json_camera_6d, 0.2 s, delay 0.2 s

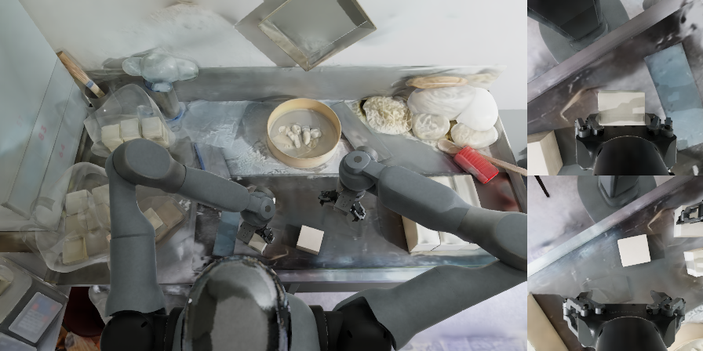R 235 122 1106, 0 45 89, -87 -44 22, 102. L -21 219 1225, 0 45 89, -87 -44 22, 76. Camera 1236, 0 -45 -89
{"right": {"position": [0.235, 0.122, 1.106], "rotation": [-0.488, 0.778, -0.395, -0.873, -0.437, 0.219], "gripper": 0.102}, "left": {"position": [-0.021, 0.219, 1.225], "rotation": [-0.492, 0.778, -0.392, -0.871, -0.439, 0.221], "gripper": 0.076}}

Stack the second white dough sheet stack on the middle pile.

{"right": {"position": [0.235, 0.122, 1.106], "rotation": [-0.487, 0.778, -0.397, -0.873, -0.436, 0.218], "gripper": 0.102}, "left": {"position": [-0.045, 0.187, 1.175], "rotation": [-0.510, 0.765, -0.393, -0.860, -0.456, 0.228], "gripper": 0.070}}
